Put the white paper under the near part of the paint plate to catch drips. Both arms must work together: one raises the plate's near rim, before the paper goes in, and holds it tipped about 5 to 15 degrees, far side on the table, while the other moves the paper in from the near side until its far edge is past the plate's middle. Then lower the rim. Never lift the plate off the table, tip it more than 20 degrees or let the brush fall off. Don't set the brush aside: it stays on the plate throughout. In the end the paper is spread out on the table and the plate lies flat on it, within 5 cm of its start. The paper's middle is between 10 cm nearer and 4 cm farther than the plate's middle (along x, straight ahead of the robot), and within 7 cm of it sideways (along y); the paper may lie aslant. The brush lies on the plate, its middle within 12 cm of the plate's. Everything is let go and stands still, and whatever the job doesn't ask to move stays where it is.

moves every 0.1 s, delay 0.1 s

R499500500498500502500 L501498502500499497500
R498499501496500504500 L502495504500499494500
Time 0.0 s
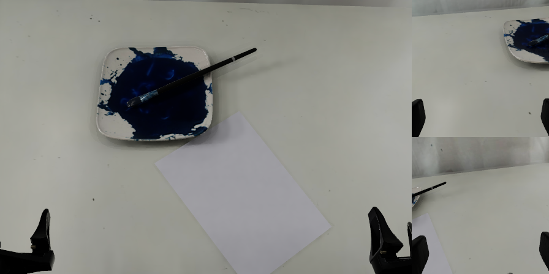C562 R574642297492526596599511505100 L429647297497537593600510499100

R496498502492501509500 L506491511499497487500
R493496503488501514500 L510485517499496481500
R490495504485502517500 L513480522500495476500
R487495505483502518500 L514479525501494475500
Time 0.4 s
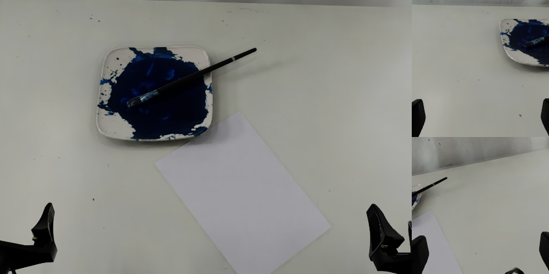C562 R573642298490534594598521503100 L431646300500541591600497501100

R485496506482502518494 L515482527500494475500
R483497507482502518494 L516484529499493475500
R482499507481502517494 L517487530499492475500
R480500507481503516500 L518489531498492475500
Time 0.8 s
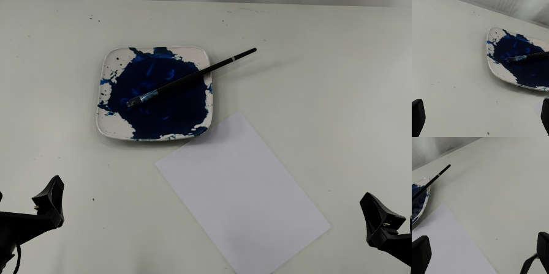C562 R568641300482551584590542493093 L437642308509544590594467507100

R478501508480503515500 L519493532498492475500
R477502508479505514500 L519495532497492475500
R477503509479505511495 L519499533497491475500
R477505509478506509495 L520501534497491475500
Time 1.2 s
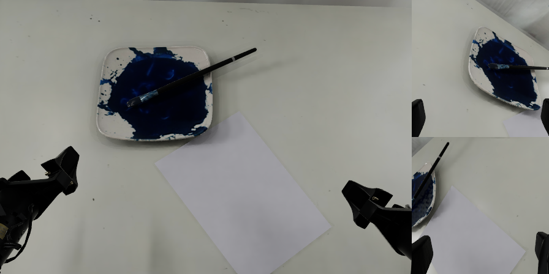C562 R560641302474566571580555478090 L443642318513546588581444517100

R474507508478506507495 L521505534496492475500
R472509508478506507500 L523507534496493476500
R469512506478507505500 L526511533496493477500
R467514505477507504500 L527514532496493477500
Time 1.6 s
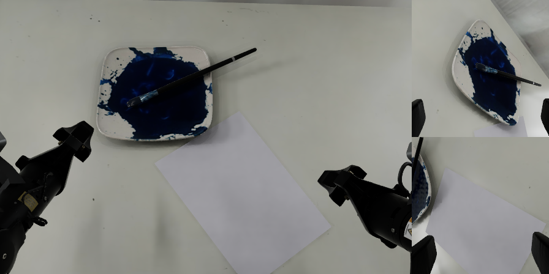C562 R550644305471579554573554459085 L449646327517549585562427530100

R464517502477509502494 L526518531496492478500
R463519500477509500494 L526521529495491477500
R474514499484506499500 L519514521497495485500
R476517497486506497500 L518515519498495486500
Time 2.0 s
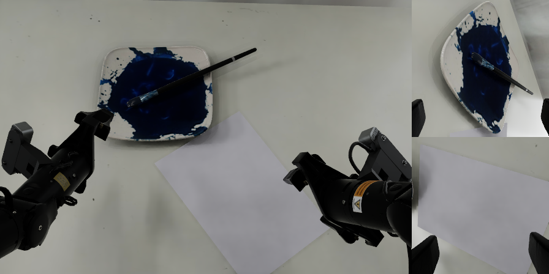C562 R540650306473589536568544441080 L456653335520552583543419541100

R473518496485507496500 L520518518497495486500
R475518496486507496500 L519517517498495487500
R475520493487507495494 L516515514498495488500
R473522490487507493494 L514514512499496490500
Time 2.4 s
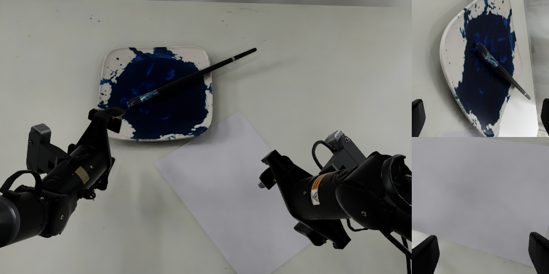C562 R531656305477595523564532430079 L461660339522554581530417547100

R473523489487507492500 L512513511499496491500
R474524488488507491500 L510509510499497493500
R477523487490506491500 L508505508500497494500
R481521488492505492500 L506503507501498496500
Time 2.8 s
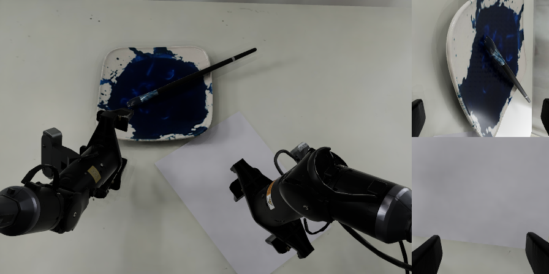C562 R521663301485598511560518422075 L464665341524555580521416551100

R488516490494504493500 L505502505501499497500
R491514492496504494500 L503500505
R493512493497503494500 L503499504
R494511494497502494500 L503498504
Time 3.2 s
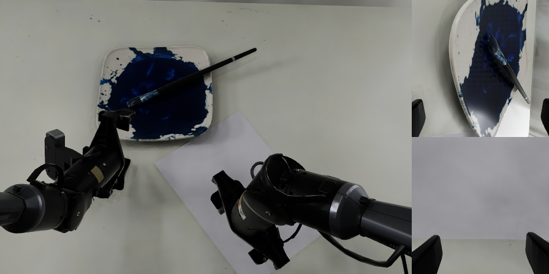C562 R515669298491599505557509418075 L465666342524555580518416552100

R496509495497502495500 L503498504
R497507496498501495500 L503499504
R498506496498501496500 L503499504
R498506496498501496495 L503499504
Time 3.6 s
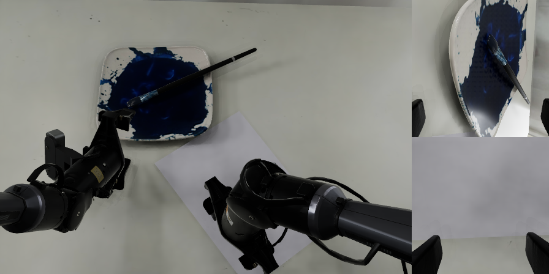C562 R513671296494600502555505417075 L465666342524555580518416552100

R498507496499501496495 L503498504
R498506496499501496500 L503498504
R500505498499500496500 L502498503
R502503500499500497500 L502499503
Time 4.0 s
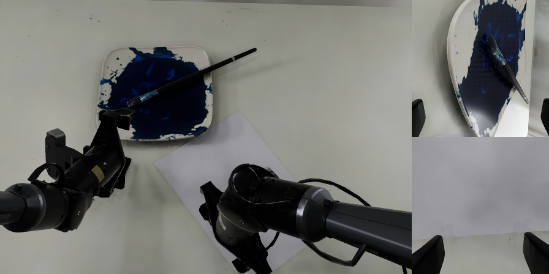C562 R511673294496600500554503416070 L465666342524554580518416551100

R503502500 L502499503
R503501500 L502499503
R503501500 L502499502
R503501500 L502499502
R503501501 L501499502
R503501501
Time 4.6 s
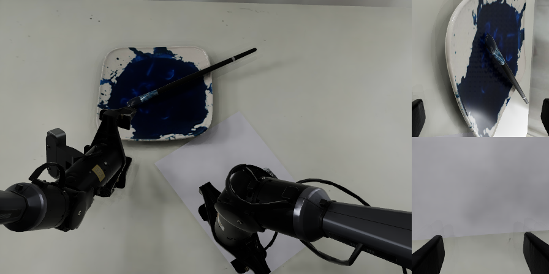C562 R511673294497600500554502416070 L465666342524554581518416551100

R502501501
R502501501
R502501500
R502501501
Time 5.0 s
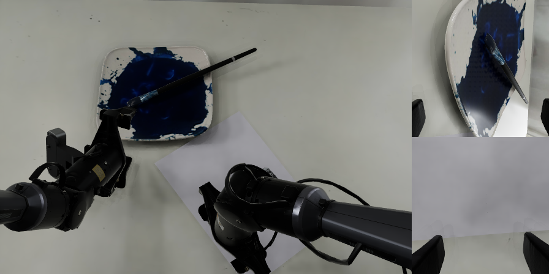C562 R511673294497600500554501416070 L465666342524554581518416551100

R502501501
R502501501
R502501500
R504503501 L503502505
R505505501501499498500 L505504510
R506509502 L507505518
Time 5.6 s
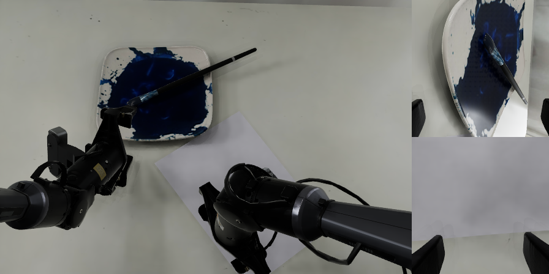C562 R511673294497600500554501416070 L466666344524553581517416551100

R508513502500498499500 L509505523
R507515502 L508505523
R506515503500498500500 L507505520
R504511503 L504506511
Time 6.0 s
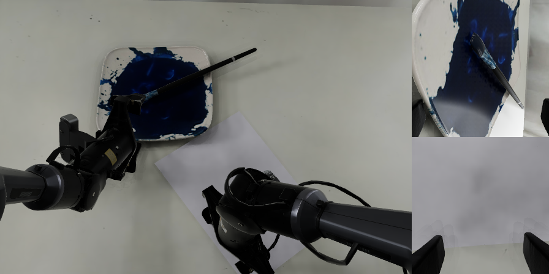C562 R513677294499600500555500417070 L469667351525552582517415549100

R503510502500498500500 L502503508
R503511502 L500501506
R503511501 L499501504
R503511501500498500500 L499500502
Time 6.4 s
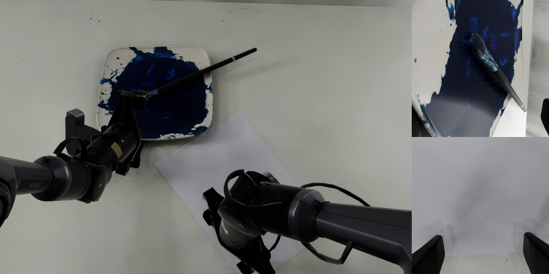C562 R514679294499600500557500418070 L470668354525553581517415550100

R502509501 L499501501498500501484
R502508502 L498501500497500501484
R502507502500499500500 L498501500497500501472
R503506501 L498499500497500501479
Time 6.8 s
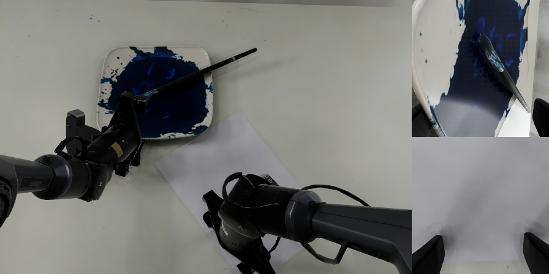C562 R514682294499600500558500418070 L470670353524556579518417553080

R503504501 L498498499497500501466
R503504501 L498497498497500502475
R503504501 L499495498497500502464
R503504501 L499493498497500501475
